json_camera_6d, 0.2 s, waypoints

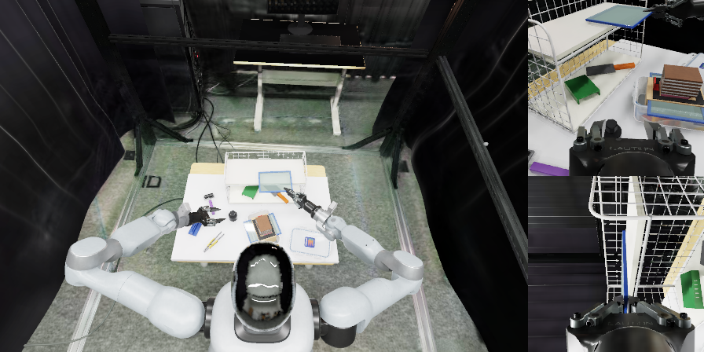R 101 62 1414, -74 -55 39, 0 57 82, 6. L -201 182 1412, 71 -1 70, 49 73 -49, 56. Camera 1406, 1 -57 -82
{"right": {"position": [0.101, 0.062, 1.414], "rotation": [0.676, -0.604, 0.422, 0.001, 0.573, 0.819], "gripper": 0.006}, "left": {"position": [-0.201, 0.182, 1.412], "rotation": [0.506, -0.688, -0.520, 0.486, 0.726, -0.487], "gripper": 0.056}}

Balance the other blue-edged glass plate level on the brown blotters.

{"right": {"position": [0.098, 0.076, 1.379], "rotation": [0.673, -0.604, 0.427, -0.011, 0.569, 0.822], "gripper": 0.000}, "left": {"position": [-0.201, 0.182, 1.412], "rotation": [0.506, -0.688, -0.520, 0.486, 0.726, -0.487], "gripper": 0.055}}
